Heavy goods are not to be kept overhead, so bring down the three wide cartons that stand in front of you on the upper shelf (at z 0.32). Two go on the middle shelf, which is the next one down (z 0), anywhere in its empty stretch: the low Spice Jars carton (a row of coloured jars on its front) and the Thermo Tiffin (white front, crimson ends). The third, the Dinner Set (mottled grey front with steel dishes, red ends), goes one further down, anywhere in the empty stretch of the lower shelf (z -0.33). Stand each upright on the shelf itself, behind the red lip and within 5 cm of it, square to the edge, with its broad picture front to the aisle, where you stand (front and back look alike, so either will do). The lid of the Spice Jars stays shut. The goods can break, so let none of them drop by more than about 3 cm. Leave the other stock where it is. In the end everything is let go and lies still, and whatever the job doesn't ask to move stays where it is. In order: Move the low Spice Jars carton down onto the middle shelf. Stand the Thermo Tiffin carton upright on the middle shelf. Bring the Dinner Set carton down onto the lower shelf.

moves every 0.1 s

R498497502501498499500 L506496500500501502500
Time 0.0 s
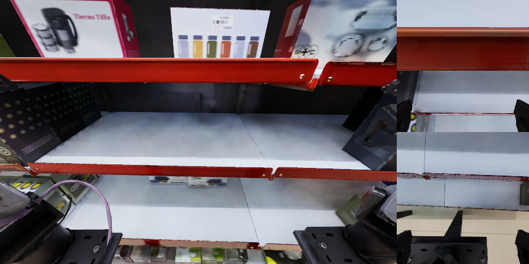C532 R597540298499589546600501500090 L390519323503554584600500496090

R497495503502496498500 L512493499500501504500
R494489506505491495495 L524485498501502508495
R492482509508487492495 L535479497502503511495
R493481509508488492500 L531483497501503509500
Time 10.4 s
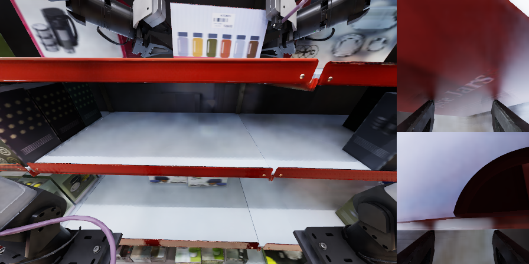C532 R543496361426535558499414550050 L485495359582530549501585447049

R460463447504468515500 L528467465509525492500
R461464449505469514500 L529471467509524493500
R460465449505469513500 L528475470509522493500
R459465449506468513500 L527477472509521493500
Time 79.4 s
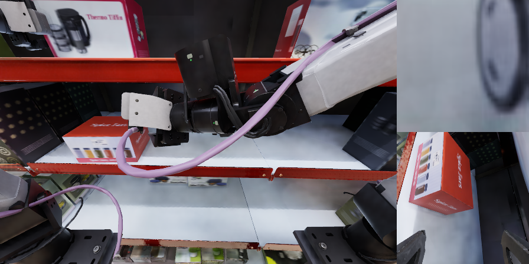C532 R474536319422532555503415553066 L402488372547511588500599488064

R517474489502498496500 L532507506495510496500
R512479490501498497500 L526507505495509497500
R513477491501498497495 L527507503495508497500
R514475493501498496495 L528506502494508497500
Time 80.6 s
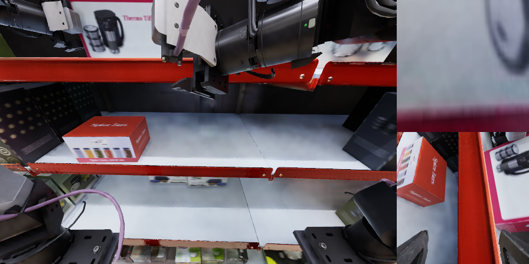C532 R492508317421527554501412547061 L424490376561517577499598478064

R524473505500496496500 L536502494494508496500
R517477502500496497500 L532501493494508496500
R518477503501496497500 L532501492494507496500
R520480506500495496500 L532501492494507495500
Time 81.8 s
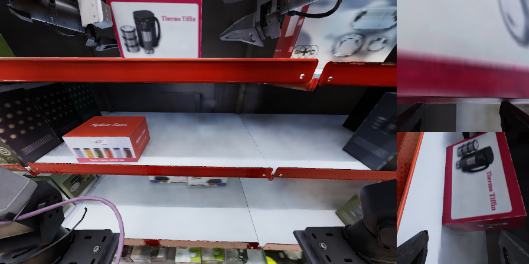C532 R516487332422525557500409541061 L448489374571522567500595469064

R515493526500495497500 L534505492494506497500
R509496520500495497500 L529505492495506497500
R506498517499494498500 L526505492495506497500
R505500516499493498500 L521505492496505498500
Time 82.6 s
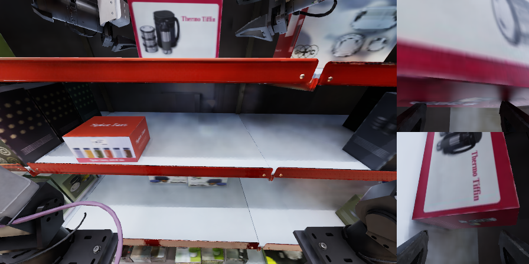C532 R526485347423525558499408538061 L460490372576523561500593464064

R499499508499495500500 L505505496498503499500
R500498510499496500500 L503505496
R501499511499497500500 L502505497498502500500
R498500507499497500500 L502505497
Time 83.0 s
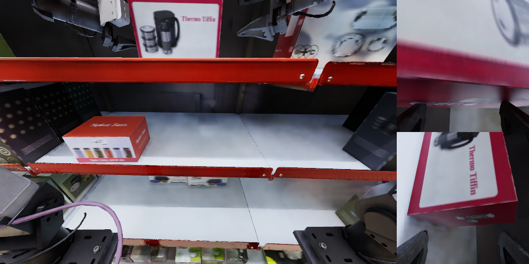C532 R528484349422525557498407538061 L460490372576523561500593464064

R496500504499497500500 L499505498
R495499502499497500500 L497504498
R495499502499497500500 L494504499499502500500
R496499503498497500500 L496504499
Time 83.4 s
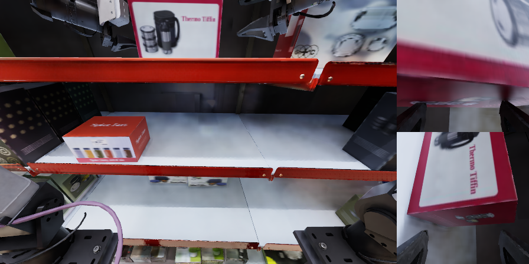C532 R528484349422525557498407537061 L460490372576524560500593464064

R496500503498497500500 L497504500
R497501502 L498504501
R498504500 L498505501
R499503499 L498505501
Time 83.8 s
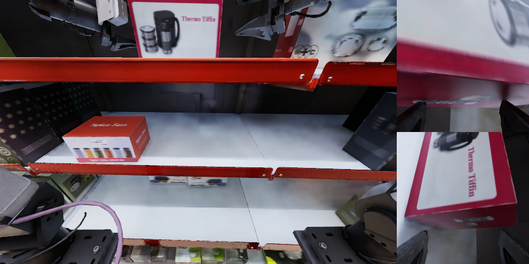C532 R527484350420525555497408538061 L460489371577523560499593465064

L498506502
L498506502
L499505502
L499503501
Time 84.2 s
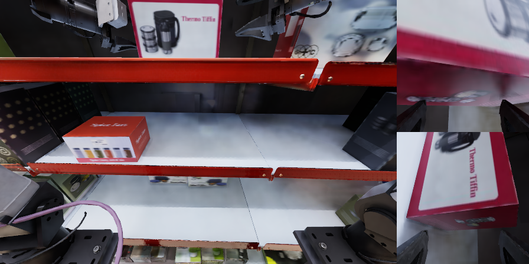C532 R527484350420526554497408539061 L459491372577524559499593464064

hold
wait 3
R498504509 L499500500
R495508518500499501500 L498501500499498500500
R492513530501498502500 L496502499
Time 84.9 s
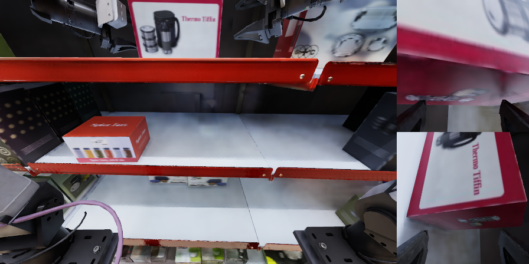C532 R526487353420527554497409541061 L459491372577524559499593463064

R489514537502497503500 L495502499499497500500
R490508529503497503500 L495502499499497500500
R490504526504496503500 L497503499498498500495
R492498522505496503500 L497504500498499500495
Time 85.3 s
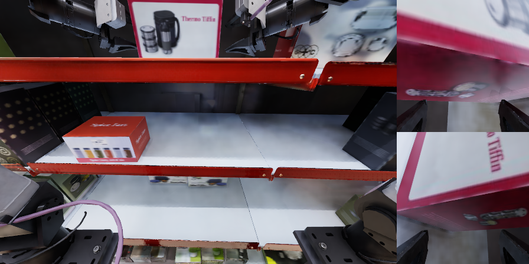C532 R524493362419528552496410543061 L458491372577524560499593463062

R493494521505496504500 L497504500
R494494515505497503500 L498504500
R494494512504497503500 L499503501
R495493510504497502500 L500503501
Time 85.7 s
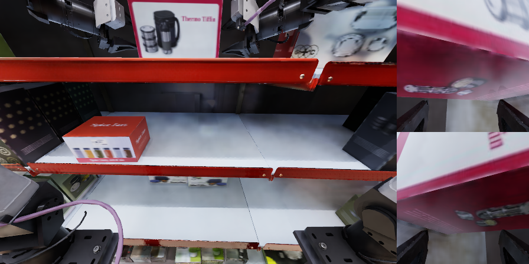C532 R523494368418526551497409542061 L457491372576525560500593462060

R495493511504497502500 L500504502
R496495511503498502500 L499504502
R496497510502498502500 L500504502
R497497506502498502500 L500503502
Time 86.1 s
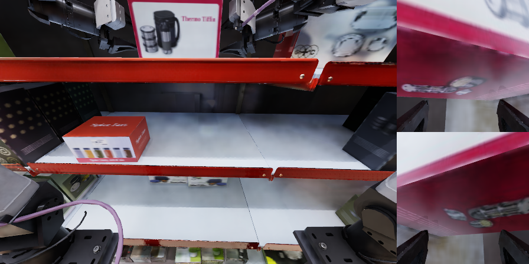C532 R521494372417525549497409541061 L457492372576525560500592462060

R496494503502499502500 L501501500
R495493500 L503500499
R495492499 L504499498
R495492500 L505498498
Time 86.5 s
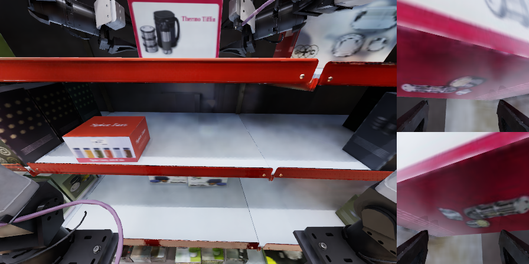C532 R521493372416524549497409540061 L457492372576525560500592462060

R496494500 L504498498
R496495500 L503498498
R496498500 L502498498
R496498500 L502498499
R496498500 L502498499
R496498500 L503498499
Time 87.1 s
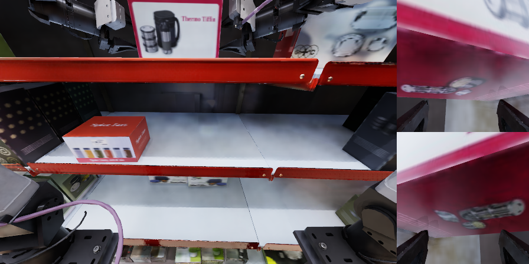C532 R521492372416523549498408540061 L457492372576525560500592462060

R497498500 L502498499
R499498501 L501498499
L500498499
L500498498
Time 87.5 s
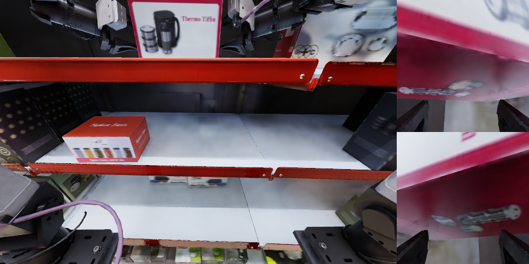C532 R520491372416523549498408539061 L458492372576526560500592461060

L500497498
L500498498
hold
hold
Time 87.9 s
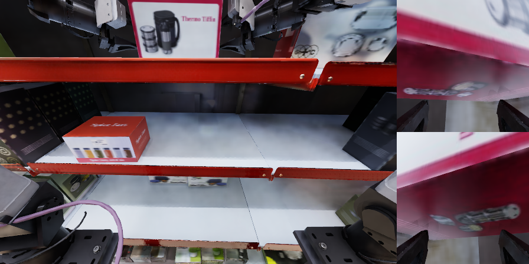C532 R520491372416522550499408539061 L458491372576525560500592462060

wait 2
R494503500500499499500 L506502500500502499500
R488505500 L511503501
R482504494501494500500 L517501496501507498500
R479500488502491501500 L520500492501510497500
R479489481504488503500 L522492486503513496500
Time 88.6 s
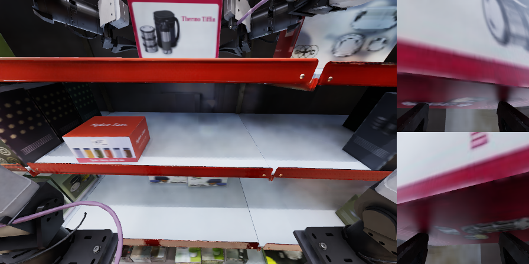C532 R518492372416523549498408540061 L460491372577525559500592462060

R475480475506485504500 L528484480506517496500
R477470471507485505500 L529476476506518495500
R480461467508485505500 L530469472507519495500
R483455463508485505500 L531462469506519495500
R485450460508486505500 L532456466506519495500
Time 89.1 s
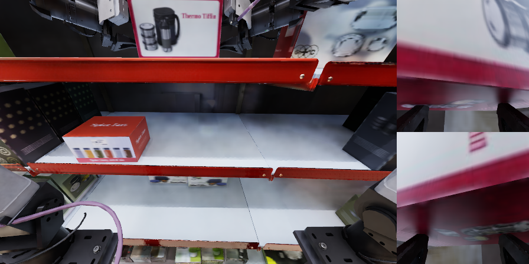C532 R518491372416525548497409542061 L461490371577525558500592460059

R488446457509486506500 L534450462507520495500
R490444453509486506500 L535449459508520494500
R494450448508485506500 L538454455507521494500
R498454443508485506500 L540458452507522493500
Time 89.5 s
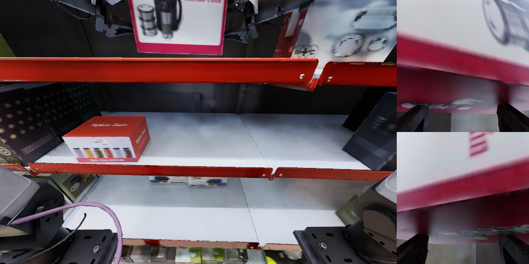C532 R520484368416525549497409542061 L463482366579525556499591460059

R501456436508484506500 L541462445508522493500
R502457431509484506500 L541463440508521493500
R502462426509484506500 L538467434508520494500
R501470424508485506500 L535475433507519494500
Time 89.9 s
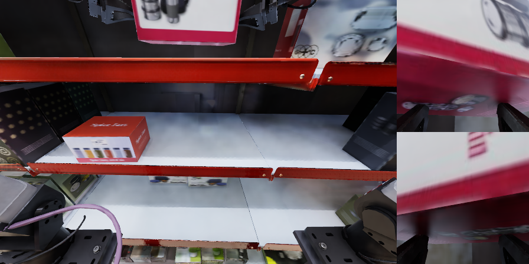C532 R526478356417524550498409541061 L469475354582522553500592462059

R495477438507484506500 L529483449506517495500
R493481440506485505500 L526488453505515496500
R493482440505485505500 L524490455504513496500
R492485445505486505500 L522493461503512497500
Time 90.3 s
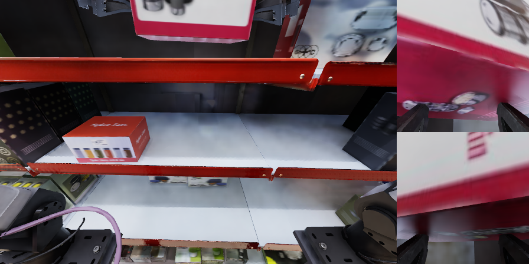C532 R529477345417524550498409541061 L472475342584521550499592462059

R494482438505486505500 L522490455504512496500
R495480436506486506500 L521488453505511496500
R494482444506486506500 L519490461504511497500
R496482442505487506500 L519489461504510497500
